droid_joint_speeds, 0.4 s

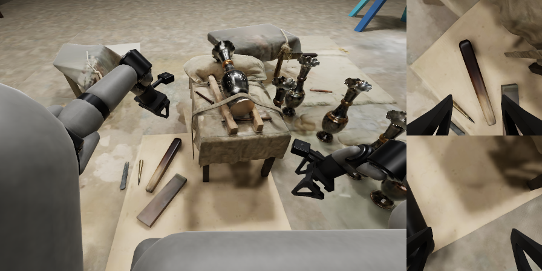R joints 31 73 26 -146 21 49 -59, 375 -221 207, 12 48 -87, 88 -45 -13, 83. L joints -40 28 -27 -80 1 66 -51, 630 209 264, 25 -25 -94, -63 -78 4, 50. Torso joints 11. Base. Camera 64 60 733, 69 0 -72, -1 -100 0

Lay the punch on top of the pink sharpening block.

[0.00, 0.00, 0.00, 0.00, 0.00, 0.00, 0.00, 0.07, 0.09, -0.93, 0.87, 0.12, -0.06, 0.64, 1.04, 0.58, 0.000, 0.000, 0.000, 0.000]
